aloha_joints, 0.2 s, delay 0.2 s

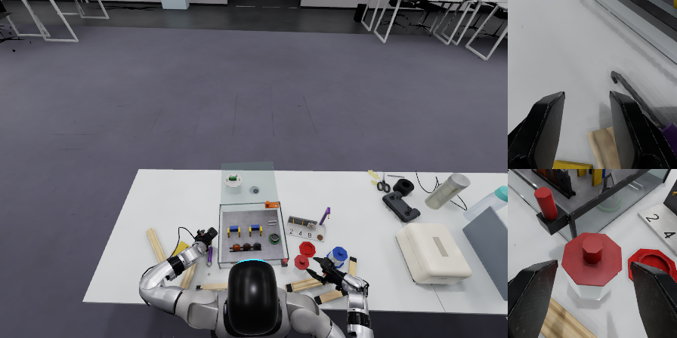R joints 49 -52 -38 -21 41 10 62, 172 -239 114, 59 63 -50, 73 -68 0, 49. L joints -42 74 -58 -26 -59 47 21, 329 194 65, 72 -4 -69, -54 -66 -52, 31. Camera -108 13 1027, 65 -3 -76, -3 -100 2
[-0.733, 1.298, -1.005, -0.459, -1.023, 0.822, 0.368, 0.37, 0.850, -0.915, -0.662, -0.375, 0.715, 0.179, 1.075, 0.58]

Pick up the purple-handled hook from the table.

[-0.803, 1.250, -0.866, -0.311, -1.436, 0.974, 0.427, 0.36, 0.850, -0.915, -0.662, -0.375, 0.715, 0.179, 1.075, 0.58]
